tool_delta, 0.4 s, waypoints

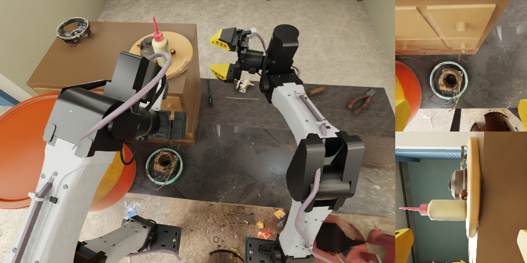R 24 395 443, -96 -1 28, -1 100 1, 90. L -123 412 233, 4 88 47, 99 2 -12, 94. Camera 795, -5 89 45, 100 6 0

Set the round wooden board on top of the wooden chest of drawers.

R497498491500500501500 L500500500500500500500
